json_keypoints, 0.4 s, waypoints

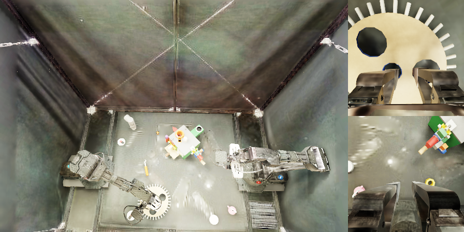R -2 -255 275, 0 29 -96, 100 0 0, 17. L -149 122 37, 1 2 -100, 58 82 2, 21. Camera -223 0 1250, 44 0 -90, 2 -100 1
{"right": {"points": [-2.3, -289.7, 389.8, -20.4, -254.9, 274.9, 16.2, -255.0, 275.0]}, "left": {"points": [-150.6, 119.2, 156.6, -137.6, 138.4, 37.1, -161.2, 104.9, 36.2]}}

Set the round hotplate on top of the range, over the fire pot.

{"right": {"points": [-1.9, -289.3, 390.0, -20.7, -254.7, 275.1, 16.6, -254.6, 275.1]}, "left": {"points": [-152.5, 114.5, 166.3, -146.6, 122.6, 46.3, -158.1, 106.3, 46.3]}}
